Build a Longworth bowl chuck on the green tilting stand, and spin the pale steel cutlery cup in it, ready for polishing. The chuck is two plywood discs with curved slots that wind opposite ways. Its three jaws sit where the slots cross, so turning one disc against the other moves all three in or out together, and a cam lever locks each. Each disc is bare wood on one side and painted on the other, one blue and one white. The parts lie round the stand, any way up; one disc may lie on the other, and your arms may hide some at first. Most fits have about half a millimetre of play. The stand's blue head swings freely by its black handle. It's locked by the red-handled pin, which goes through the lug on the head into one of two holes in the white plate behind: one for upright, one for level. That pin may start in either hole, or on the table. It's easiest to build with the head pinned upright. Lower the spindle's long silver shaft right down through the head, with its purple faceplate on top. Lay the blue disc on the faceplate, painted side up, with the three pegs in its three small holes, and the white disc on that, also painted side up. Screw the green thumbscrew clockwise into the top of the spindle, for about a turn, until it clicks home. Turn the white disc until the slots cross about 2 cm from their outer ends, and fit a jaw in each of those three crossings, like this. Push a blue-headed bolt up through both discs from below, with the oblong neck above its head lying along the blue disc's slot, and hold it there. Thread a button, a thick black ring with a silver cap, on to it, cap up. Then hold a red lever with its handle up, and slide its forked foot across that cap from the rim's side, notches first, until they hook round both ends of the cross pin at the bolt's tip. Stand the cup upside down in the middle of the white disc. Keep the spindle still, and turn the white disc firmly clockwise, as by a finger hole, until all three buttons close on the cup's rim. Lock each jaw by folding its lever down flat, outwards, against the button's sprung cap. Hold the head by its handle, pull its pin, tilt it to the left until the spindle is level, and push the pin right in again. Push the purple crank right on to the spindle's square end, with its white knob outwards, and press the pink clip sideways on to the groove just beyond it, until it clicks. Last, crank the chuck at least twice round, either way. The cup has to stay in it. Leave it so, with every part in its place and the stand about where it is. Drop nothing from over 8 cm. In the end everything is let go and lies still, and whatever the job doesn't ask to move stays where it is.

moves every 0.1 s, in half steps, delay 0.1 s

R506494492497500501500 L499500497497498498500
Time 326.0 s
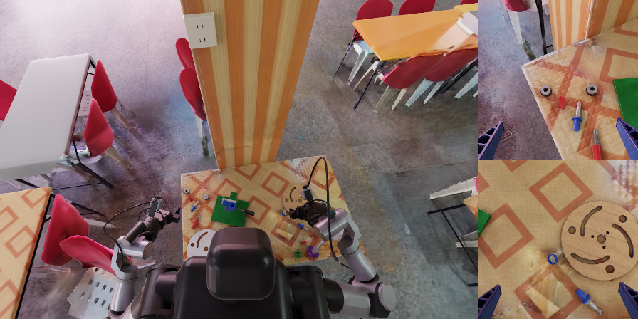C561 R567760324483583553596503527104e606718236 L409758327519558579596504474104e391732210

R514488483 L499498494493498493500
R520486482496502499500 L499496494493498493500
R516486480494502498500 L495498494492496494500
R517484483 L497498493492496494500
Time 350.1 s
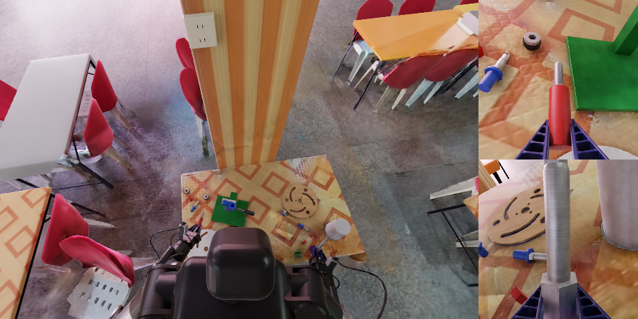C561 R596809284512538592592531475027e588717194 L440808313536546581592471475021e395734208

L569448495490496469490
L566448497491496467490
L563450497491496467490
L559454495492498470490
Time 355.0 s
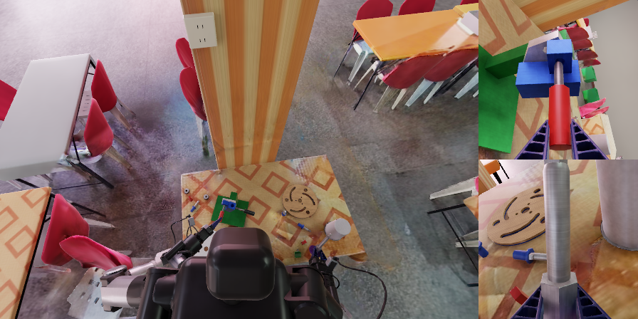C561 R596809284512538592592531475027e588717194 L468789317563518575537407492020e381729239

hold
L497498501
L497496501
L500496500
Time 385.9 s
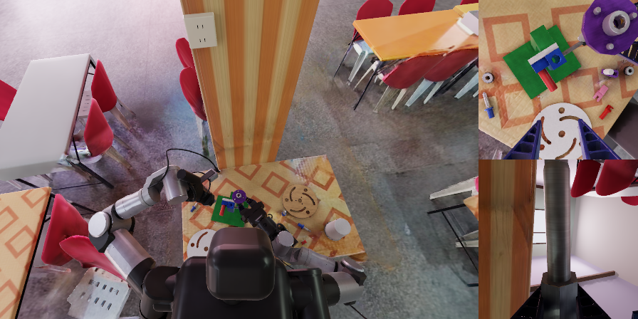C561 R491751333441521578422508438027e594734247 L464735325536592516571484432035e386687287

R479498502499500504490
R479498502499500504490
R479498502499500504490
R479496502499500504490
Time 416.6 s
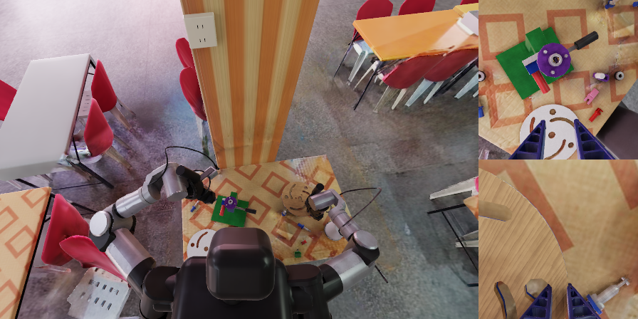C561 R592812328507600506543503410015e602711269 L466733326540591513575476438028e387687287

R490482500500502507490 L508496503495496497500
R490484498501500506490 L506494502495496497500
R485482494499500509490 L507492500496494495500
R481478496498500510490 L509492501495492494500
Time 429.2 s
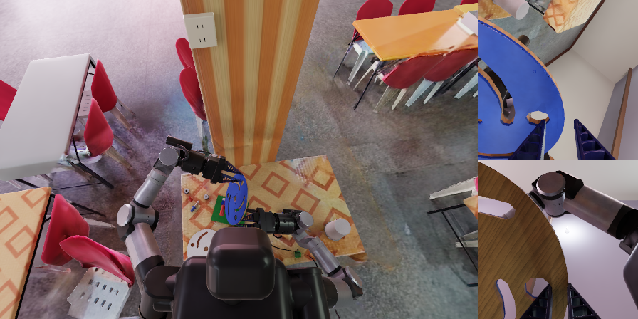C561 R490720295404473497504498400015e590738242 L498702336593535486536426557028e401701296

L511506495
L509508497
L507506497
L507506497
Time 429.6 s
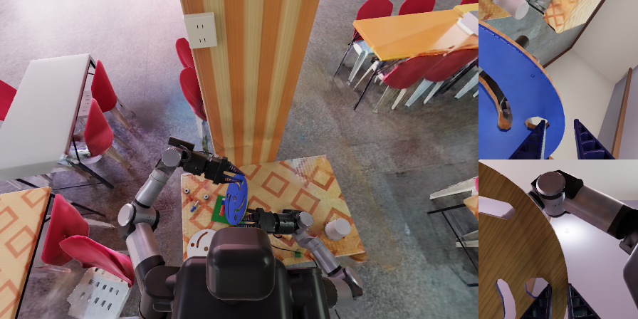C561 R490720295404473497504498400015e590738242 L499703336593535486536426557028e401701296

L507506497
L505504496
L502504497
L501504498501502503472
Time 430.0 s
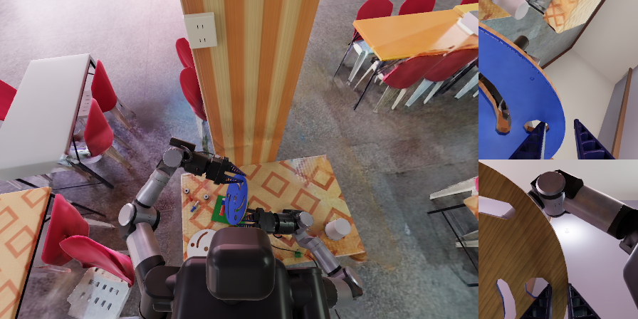C561 R490720295404473497504498400015e590738242 L500703335593535486536426557028e402701296

L501504498501502503472
L501500503500500500485
L501500503500500500485
L499500502502500501485
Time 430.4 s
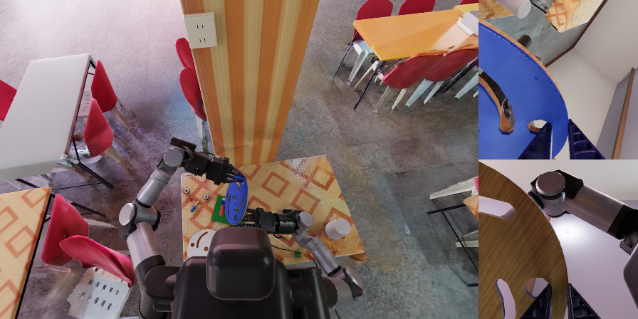C561 R490720296404473497503498400015e590738242 L500704335592536485538427557016e402701297

hold
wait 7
R500500500500500500514
R500500500500500500510
R500500500500500500507
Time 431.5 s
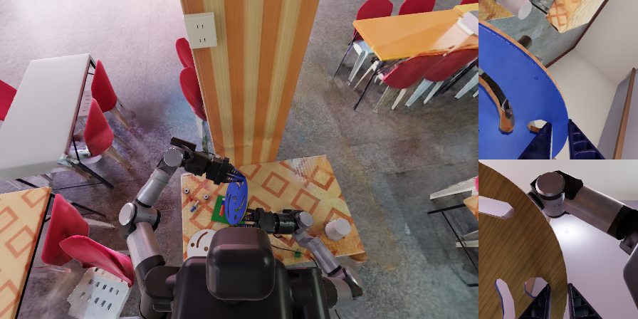C561 R490720295404473497504498400024e590738242 L500704336592536486538426556016e402701297

hold
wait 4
R509502501
R519504501
R522506503
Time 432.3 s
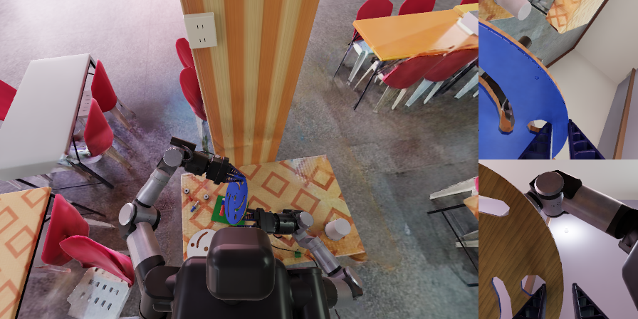C561 R492720295404473497504498400024e591738242 L500703335592536486538426556016e402701297

R519506504
R518506503
R516506501
R513506502
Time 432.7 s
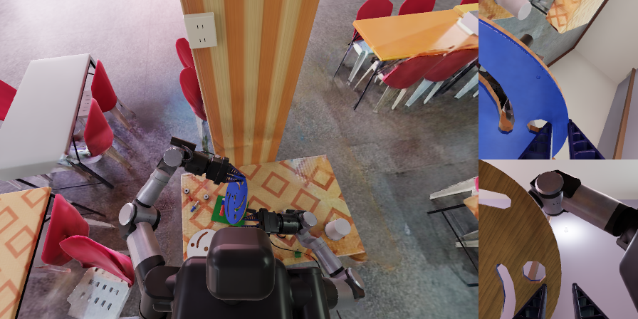C561 R495721295404473497504498400024e592737241 L500703335592536486538426556016e402701297

R513504502
R513504502
R512504504
R510504502
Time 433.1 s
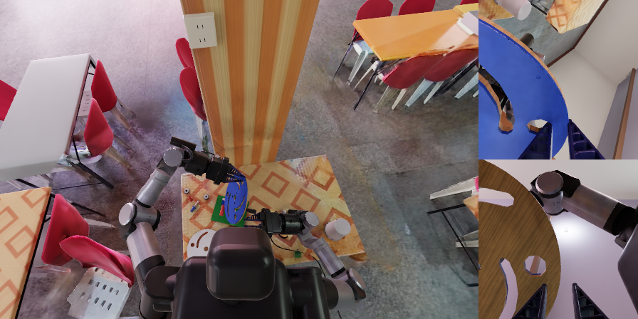C561 R497722295404473497504498400024e592736240 L500703335592536486538426556016e402701297

R509504501
R509504501
R510502502
R510502502
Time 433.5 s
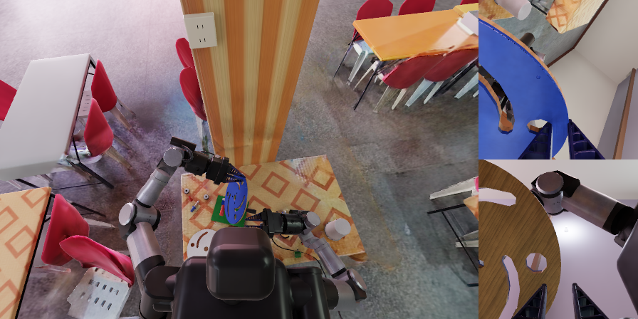C561 R499722295404473497504498400024e593736240 L500703335592536486538426556016e402701297

R509504501
R509504501
R509502501
R509502501
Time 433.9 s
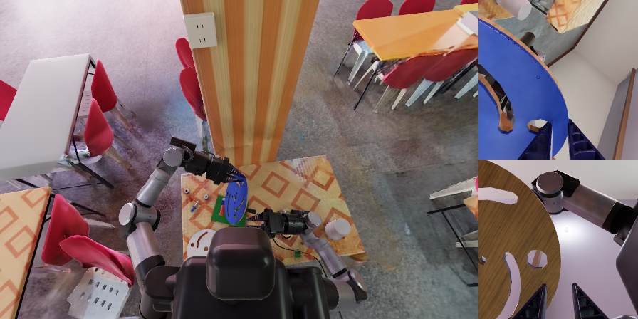C561 R500723296404473497504498400024e593736240 L500703335592536486538426556016e402701297

R509504501
R509504501
R509502501
R506502502
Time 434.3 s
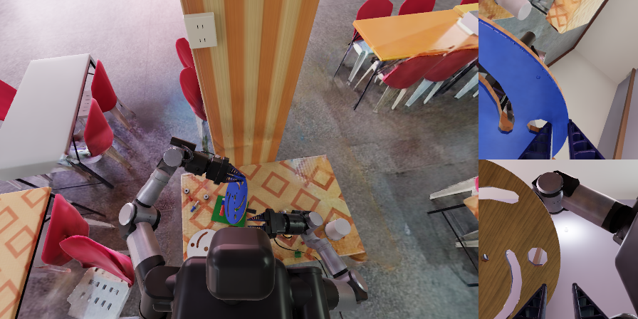C561 R502723295404473497504498400024e593735240 L500703335592536486538426556016e402701297

R503502502
hold
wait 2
L498510503495496504490
L494522508490494510490
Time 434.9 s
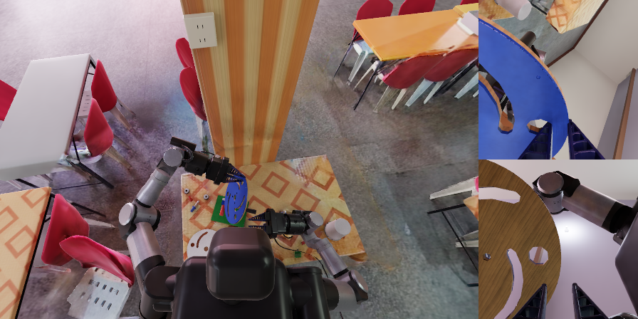C561 R502723296404473497504498400024e593735239 L500704336592537486538428558016e402701297

L490528510488492514490
L489522509489494512490
L489520509491494513490
L490524510491492513490
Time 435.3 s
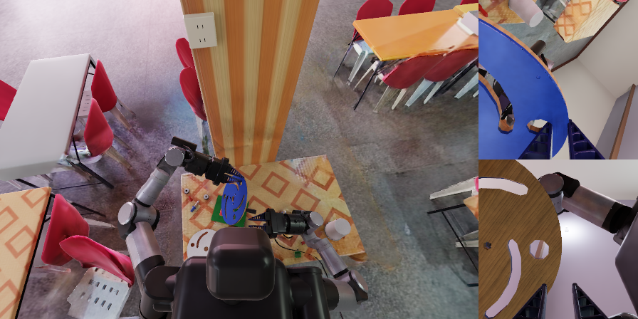C561 R502723296404473497504498400024e593735239 L498710337589544487541437566016e402699297

L490524510491492513490
L492522509491492513490
L489520509491492513490
L489524509491492513490
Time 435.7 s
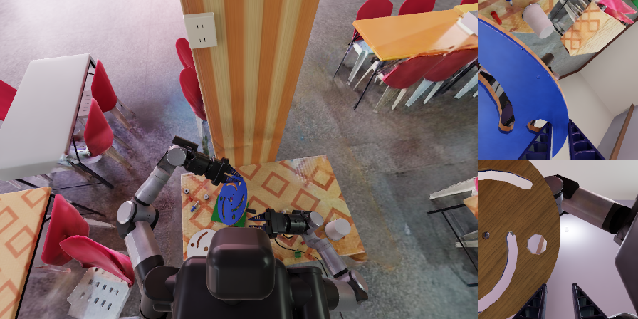C561 R502723296404473497504498400024e593735239 L496715339585552488543446573016e402697297

L488526511491492513490
L490522508492492512490
L490520510492492512490
L490522510491492513490
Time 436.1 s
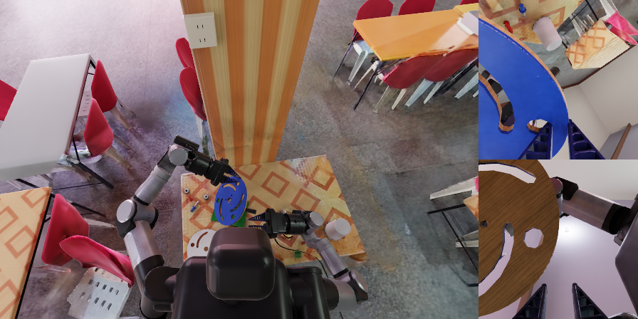C561 R502723296404473497504498400024e593735239 L494720341580559490542457579016e402696298

L490524510490490515490
L493522507492492512490
R502504504506500495500 L490522508492492512490
R504508508511500491500 L489524509493490514490
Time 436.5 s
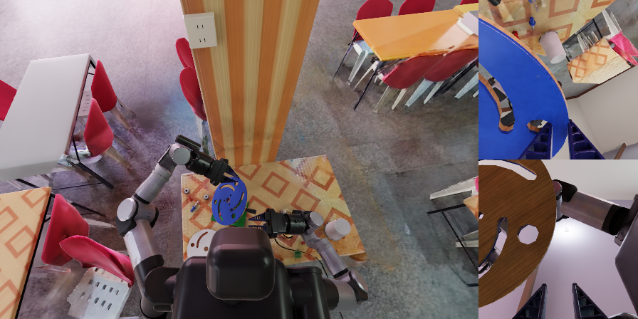C561 R502724296403474497504499400024e594735240 L492725343575565490541465584016e403694298

R502508511514500487500 L490524510493490514490
R502508508512500489500 L492520509493490510490
R503508509512500489500 L492522509493490510490
R503510509514500487500 L490524508494490513490
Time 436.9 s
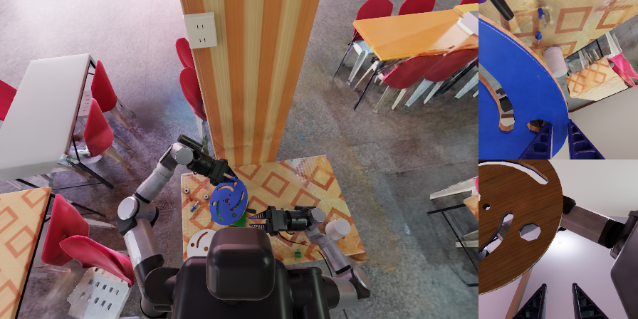C561 R503726298402482495504508400024e596733243 L490730345570571492537474589016e404693299

R502510511516500487500 L489524509493490514490
R503508509512500489500 L492522509494490513490
R503508509512500489500 L492522509494490513490
R503510509514498487500 L492524509494488513490
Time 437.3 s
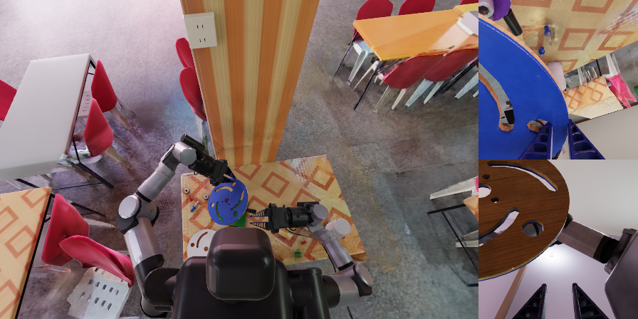C561 R504727300401492493505518402024e597730246 L488735347563577493532482593016e405692300

R502508511514498487500 L492524509494488513490
R503508509512500489500 L493522507496490512490
R503508509514500490500 L492520509496490512490
R502508511515500489500 L492522509495488511490e509506504
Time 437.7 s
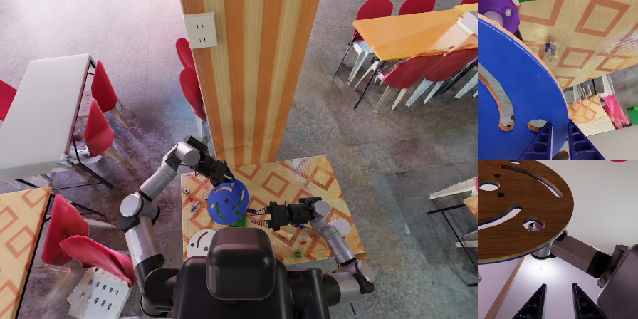C561 R505729302400500492508526404024e599728249 L486740349556583495524489596016e407691300

R504508512514500487500 L492524509495488511490e511508505
R503508509512500489500 L493522507496490509490
R502508508514500487500 L492522509496488512490
R503508509515500489500 L492524509496488512490
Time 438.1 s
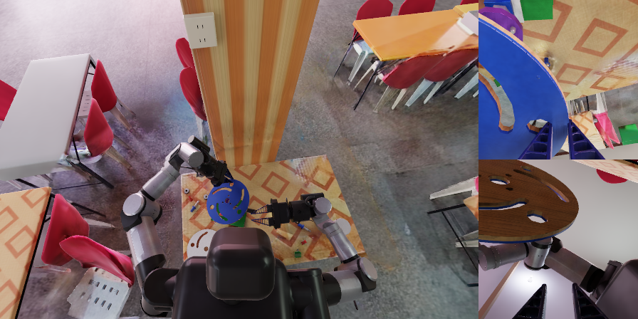C561 R506731304401510492511535407024e600726251 L484745350549587497516494599016e408692301

R502508511515500489500 L493524510496488512490
R503508509512500489500 L492522509496488512490
R503506509512500489500 L492520509498488510490
R502508511514500487500 L490522510498486510490
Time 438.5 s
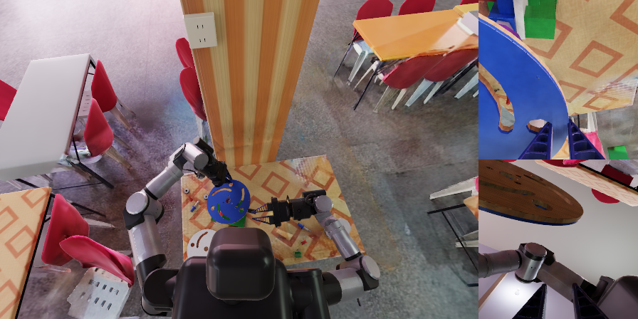C561 R507733306402519494514542411024e602723253 L482750352542591499507498600016e411691302

R502508511515500489500 L490524510498486513490
R502508508514498490500 L492522509499488512490
R502508508512498489500 L492522509498488510490
R503508509514500487500 L492524509499488512490
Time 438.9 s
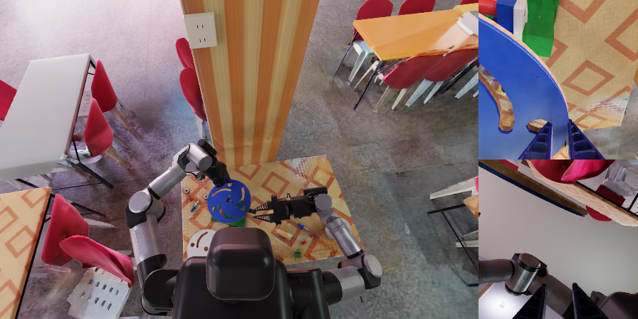C561 R507735308404527495518550415024e603721255 L480755354534594501497500600016e413691303

R503508509515500489500 L492524509499486512490
R503506509514500490500 L492522509499488512490
R502506508511500491500 L494522508499490509490
R502506508511500491500 L494524508500492507490
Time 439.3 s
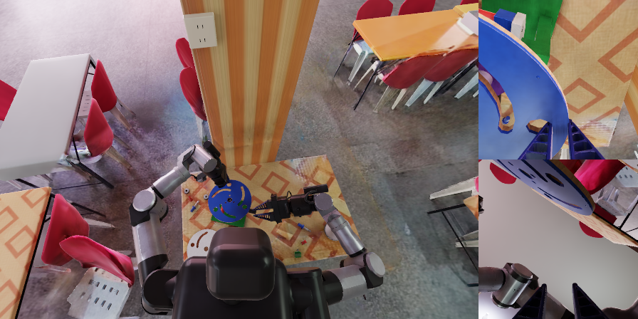C561 R508736310406535498522556420024e604718256 L479760356526597503487500599016e415692304

R502506508510500492500 L493528507501492506490
R502506508510500492500 L494528505501492506490
R501504506508500491500 L493526503500492507490
R501504506507500493500 L496524502500492507490
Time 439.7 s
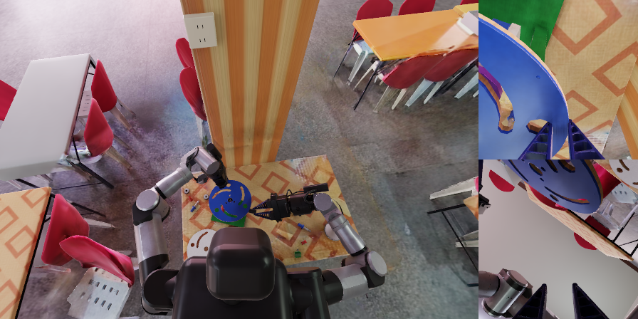C561 R509738311409540501526560424024e605716257 L477766357521598505481499598016e417693304

R503508509514500487500 L498512503
R504512515519500484500
R502508511516498487500
R503508509515498489500
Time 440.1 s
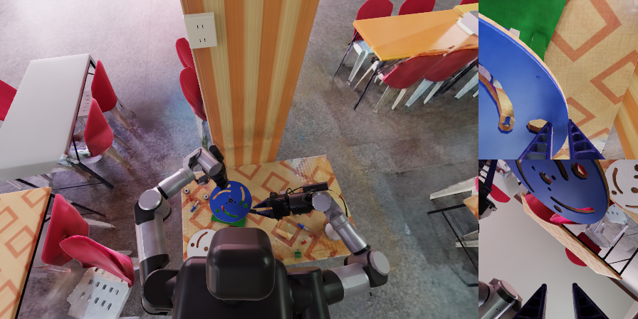C561 R510739314413548506532565431024e606713257 L477768357519598505479499598016e418693304

R503510509515500489500
R502508508514500487500
R502506508512500489500
R500506507511498491500
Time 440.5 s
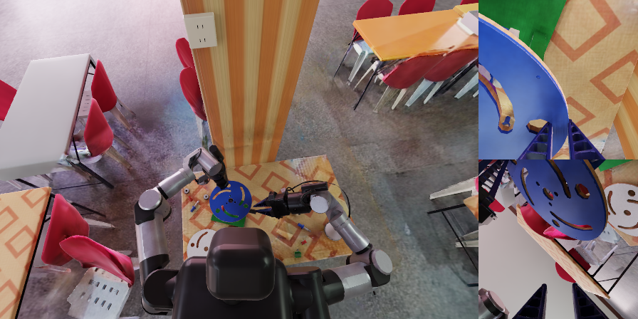C561 R511741316417555511538569438024e607711258 L477768357519598505479499598016e418693304

R501508506508498491500
R501506506507500493500
R501506506509500494500
R501506503507500493500
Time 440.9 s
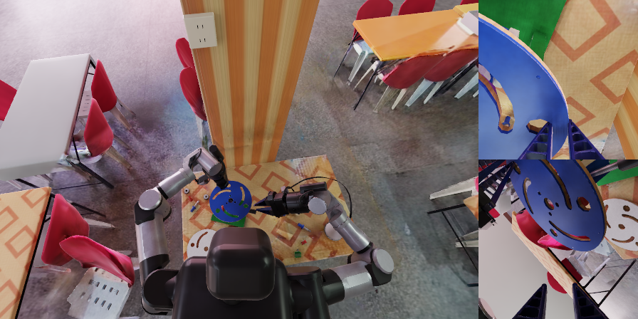C561 R511743318421559515542571444024e607709259 L477768357519598505479499598016e418693304

R501506503507500493500
R501504503505500496500e497504501
R501504503505500496500
R499504504506500495500
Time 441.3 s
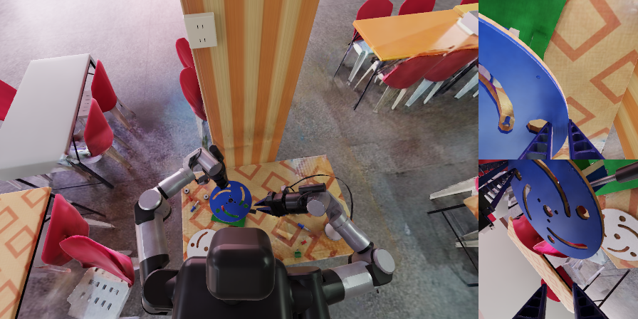C561 R512743318423561517545572446024e607709259 L477768357519598505479499598016e418693304

R499504504506500495500
R501504506506500495500
R502506504507500493500
R501504506507500493500
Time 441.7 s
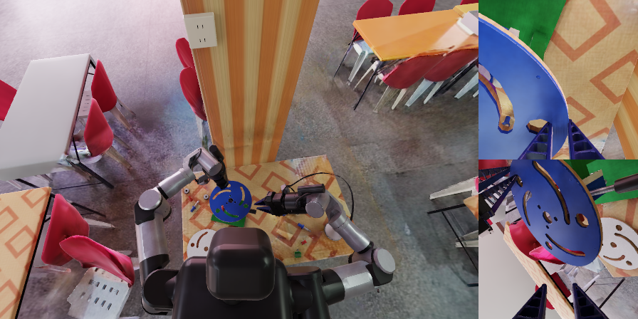C561 R512744320426564520548572450024e608708259 L477768357519598505479499598016e418693304

R499504504506500495500
R499504502505500496500
hold
hold
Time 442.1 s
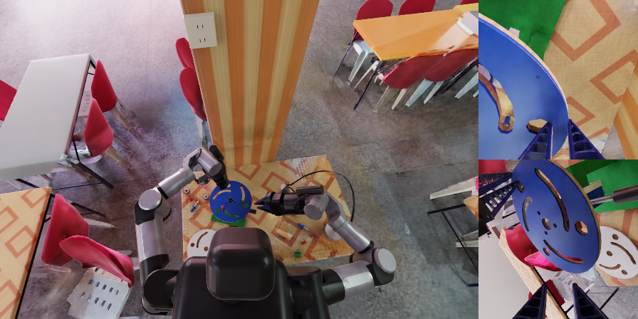C561 R512745320427565523550573453024e608707259 L477768357519598505479499598016e418693304

hold
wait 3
L498506499498502499490
L498512499497502501490
L498512499
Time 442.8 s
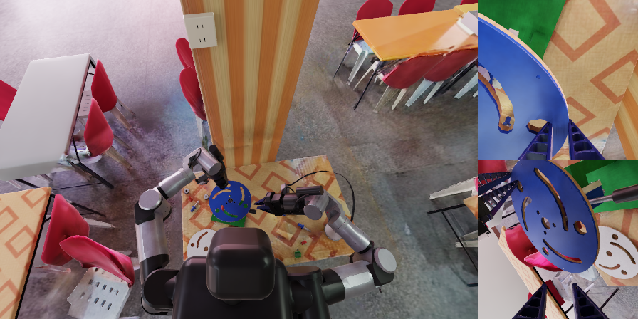C561 R512745320428565522550572453024e608707259 L477768358519598505480499598016e418694304

L499510497
L499510497
L499514497
L500514500
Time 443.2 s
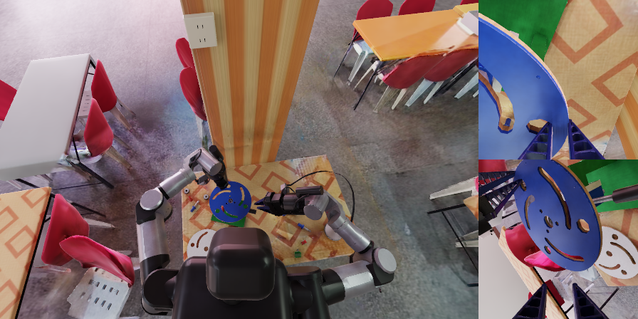C561 R512745320428565522550572453024e608707259 L477770357519598504480500598016e419694304

L498510499
L500504500
hold
hold
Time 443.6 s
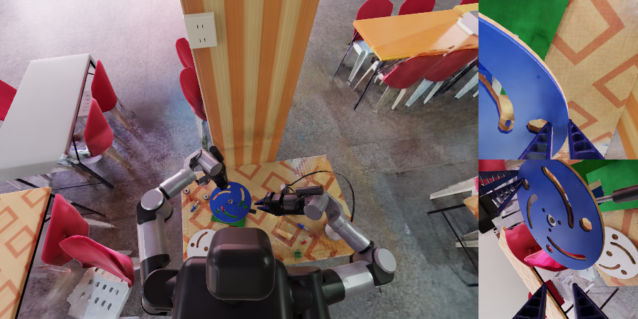C561 R512745320428565522550572453024e608707259 L477771357519598504480500598016e419695304

hold
L500506500
L498510499
L498512499
L500512500
L500512500
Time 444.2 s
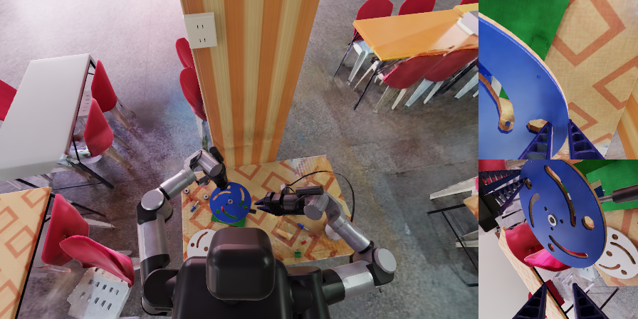C561 R512745320428565522550572453024e608707259 L477773357519598504480500598016e419696304

L500508500
hold
hold
hold
